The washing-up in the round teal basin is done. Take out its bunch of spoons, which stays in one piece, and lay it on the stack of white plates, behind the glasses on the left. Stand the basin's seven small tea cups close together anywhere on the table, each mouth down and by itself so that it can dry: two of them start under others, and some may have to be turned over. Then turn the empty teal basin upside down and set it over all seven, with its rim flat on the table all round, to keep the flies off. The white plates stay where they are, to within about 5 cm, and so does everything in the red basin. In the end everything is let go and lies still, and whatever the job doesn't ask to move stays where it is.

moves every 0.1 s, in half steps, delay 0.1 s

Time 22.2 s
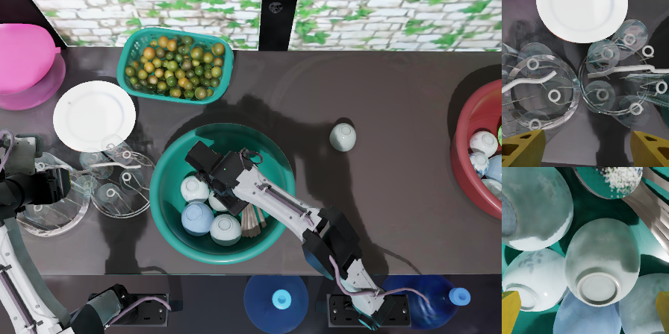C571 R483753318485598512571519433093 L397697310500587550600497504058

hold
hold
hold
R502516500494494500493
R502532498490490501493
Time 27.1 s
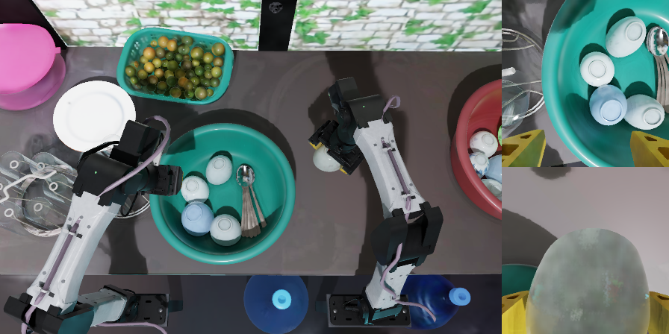C571 R555736335489599501573509432073 L455714315514595528598490485058

R589554516508490501490 L630546525501468508500
R567562514508490501490 L632542527505466508500
R532572506506490502490 L622556528507460508500
R510580499502490502490 L614572529509456507500
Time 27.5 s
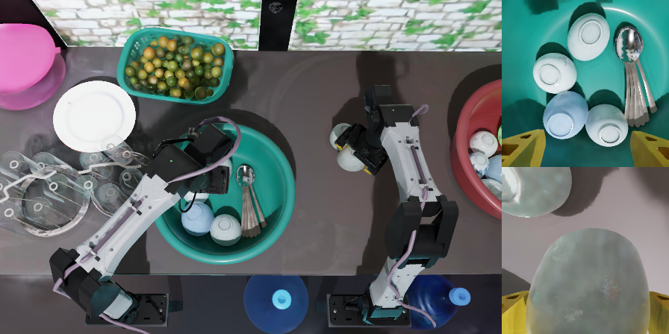C571 R571749339488599504573511432073 L479724317508596525599494492058

R498574496500492502490 L592592524511452507500
R494568496 L578606523512452505500
R496548498 L549608519512458505500
R496534500 L529610514510466505500
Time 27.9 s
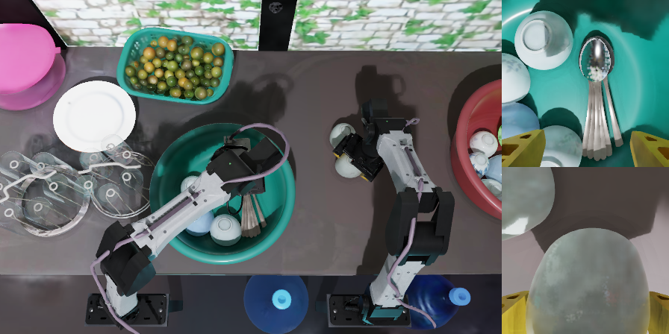C571 R572763339488599504575512435073 L497739321502596529599496509058

R496520502 L502600504507476508500
R496512502 L488592499503484510500
R496504502 L484562495501490510500
R496500502 L484538495501494510500
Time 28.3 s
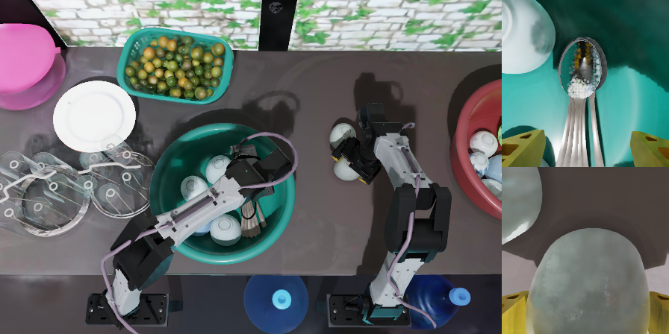C571 R572767338488599504575512435073 L501753323499595532598494520058

R496498504 L488524497501496508500
R496498504 L488520497501496508500
R496496504 L490520497501496508500
R496496504 L490520497501496508500
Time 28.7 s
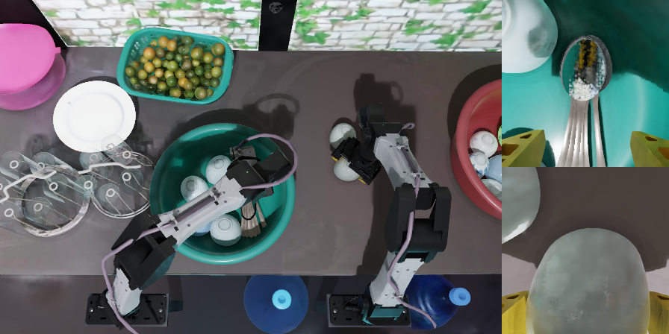C571 R572767338488599504575512435073 L500754323498595532598495521058

R496496504 L490520497500498506500
R496496504 L492514497
R498496504 L496506500
R498498504
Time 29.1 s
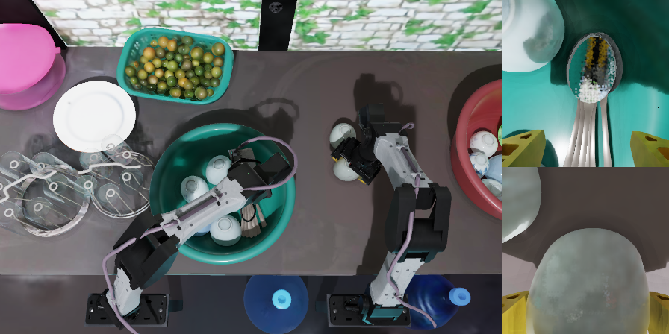C571 R572767338487599504575512435073 L499757322495595532598498522058

R498496504
R498496504
R498496504
R500498504
R500496504
R500498504
R500498504
R500498504
R500496504
R500498504
R500496504
R500496504
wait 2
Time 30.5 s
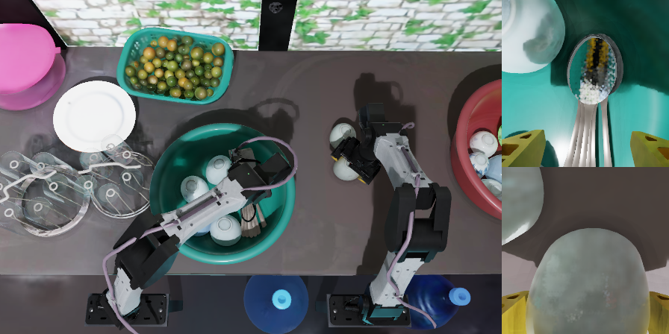C571 R572767339487599504575513435073 L499757322495594532598498522058

hold
hold
R500500500500500500522 L502514500506500502500
R500500498500500500522 L502528500510502503500
R500500500500500500518 L496552494509500507500
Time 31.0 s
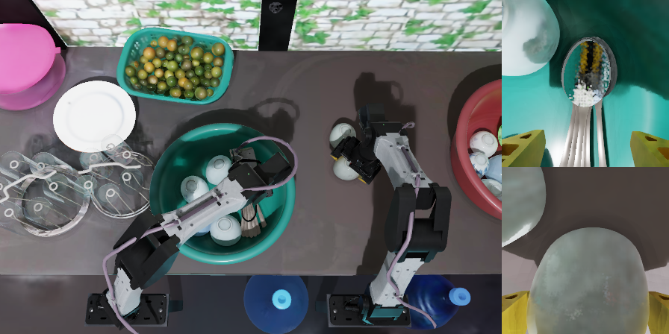C571 R572767339487599505575513435084 L500757323496594535598496522058

L488564495505500508500
R500484500 L486560497503498508500
R500468502 L484552495501498508500
R498434504 L486530497
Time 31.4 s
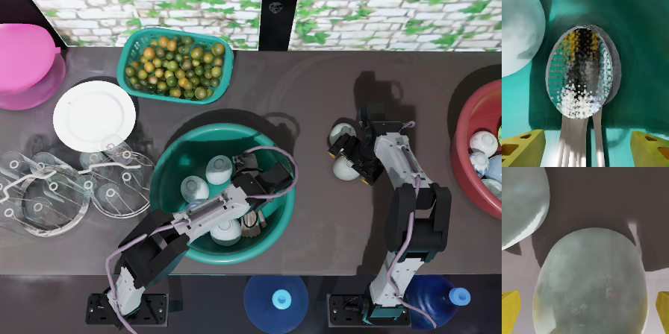C571 R572766339487599505575513436093 L501766323496593538598496520058

R498412504 L488514497
R501400508 L490504497
R501398508508502499500 L492504499
R500426504508502499500 L492504499
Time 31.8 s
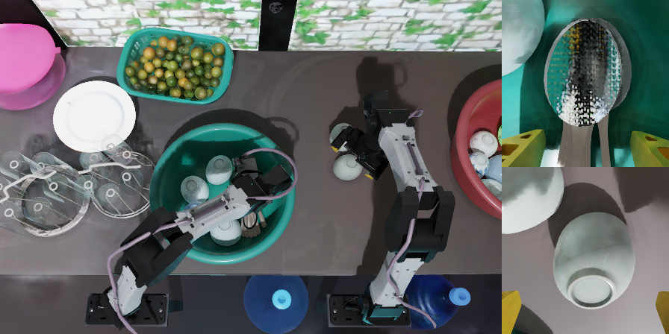C571 R572755340487599501575510435093 L500769323495592538598497520058

R500452502508502499500 L492504497
R502472498506502500500 L494502496
R502478494 L496500498
R500478496
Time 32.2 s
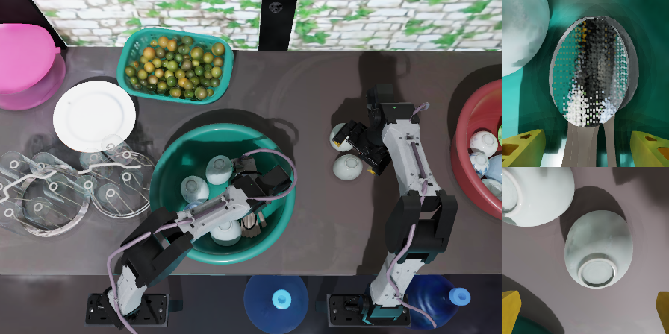C571 R572750341487599503575512435093 L499769322493592538598498521058

R500478496
R502480496
R502486496
R500494498
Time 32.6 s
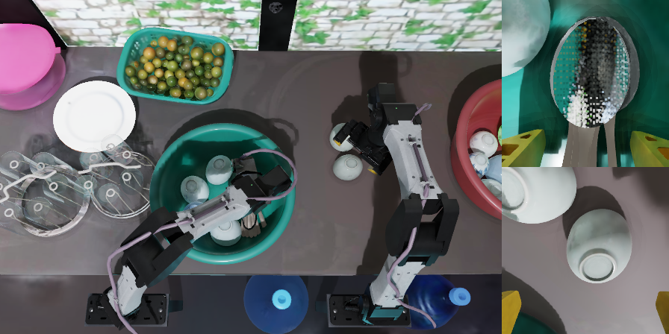C571 R572748341487599505575513436093 L499769322493592538598499521058

hold
R502504498
R502504498
R500504498
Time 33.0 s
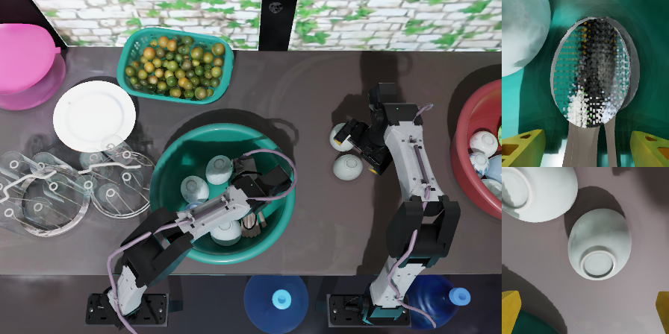C571 R572747340487599506575513435093 L499769322493592538598499521058

R500504498
R500504498
hold
R500504498
R500504498
R500504498
R500504498
R500504498
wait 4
L500500500500500500460
L500500500500500500460
L500500500500500500462
L500500500500500500462
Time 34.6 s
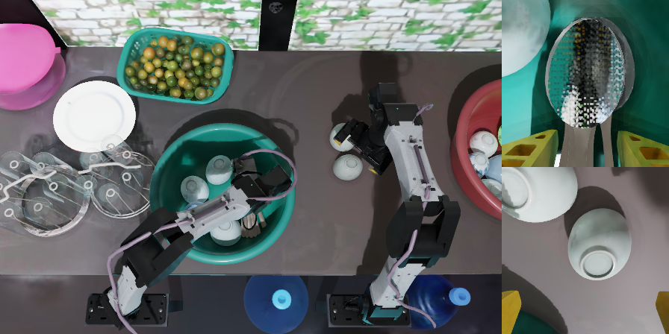C571 R572747340487599506575513435093 L499769322493592538598498521040

L500500500500500500462
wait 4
L502480504
L505462508
L507424512
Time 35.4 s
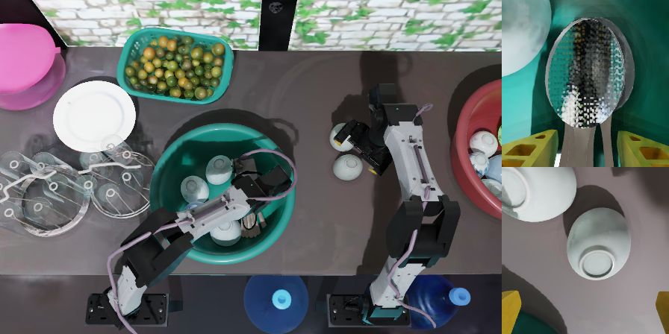C571 R572747340487599505575513435093 L498769322492592537598500521040

L517390521505500492490
L522354525509500487490
L520330523511500483490
L515314521515502481490
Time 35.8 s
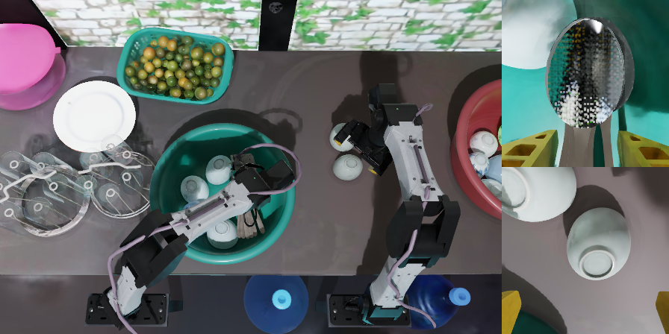C571 R572747340487599505575513435093 L497759320486594532597507521040

L511310517515502481490
L489324523513500483490
L472340532511500483490
L435366552509498485490
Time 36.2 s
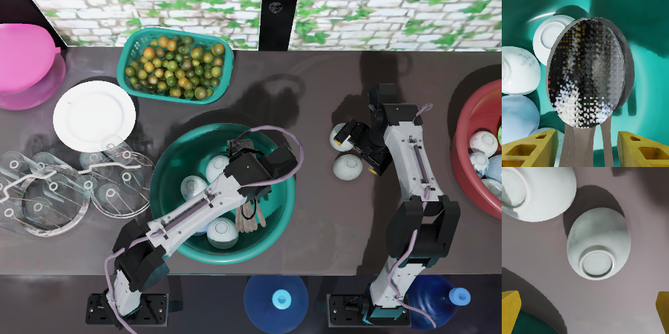C571 R572747340487599505575513435093 L496734321488593534597505522040

L408384568507496487490
R472482498502494496500 L387400576505496490490
R442464498503486492500 L379410578505498490490
R400436501509478487500 L377422576505500490490
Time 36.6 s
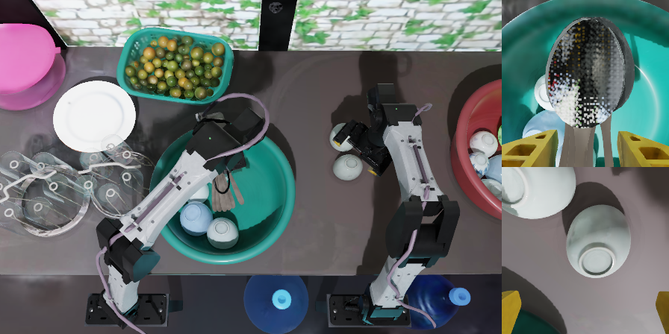C571 R570747339488599503576511436093 L479721331486594532596504529040

R379408514519474483500 L375432576505500490490
R367406521525476482500 L375446576505502490490
R365420521527478482500 L375462578505502492490
R363454519525480482500 L375482580506504494490
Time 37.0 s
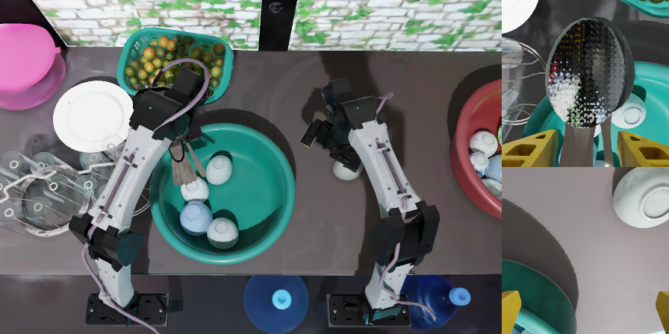C571 R548734337494600506587509451093 L455712344487594532593501536040

R359478515523480482500 L375494584506506496490
R355490514523484484500 L378498588512508495490
R351492514525486486500 L378494592520510497490
R349490514534490492500 L376488590524514498490
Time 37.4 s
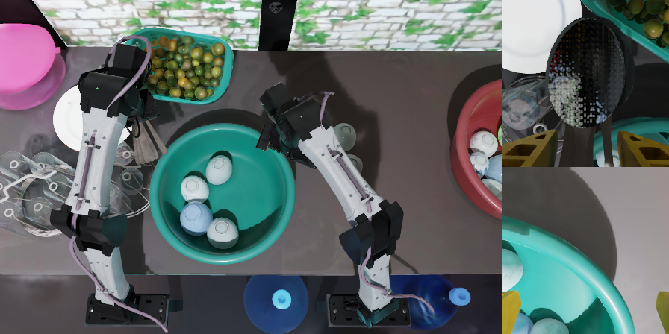C571 R521731337499599515594506467093 L431712357486593534592499540040

R349490514540492497500 L374486589526514502490
R353490514545496507500 L372486591530516506490
R351490518551498515500 L372488589533518510490
R381516516541506509500 L381496582527520512490
